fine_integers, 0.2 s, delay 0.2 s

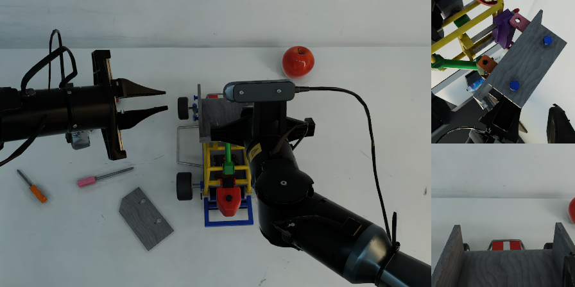R 442 -42 248, 92 4 -39, 4 -100 0, 5. L 423 107 282, 44 -81 -40, 78 12 61, 15. Camera 97 23 684, 53 0 -85, -1 -100 0
44207,-4187,24792,-26035,-613,-17210,491,42271,10678,28227,15590,12282,-2210,1471

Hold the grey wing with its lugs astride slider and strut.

44056,-4120,24128,-26061,-557,-17082,0,42269,10679,28229,15577,12280,-2205,1459
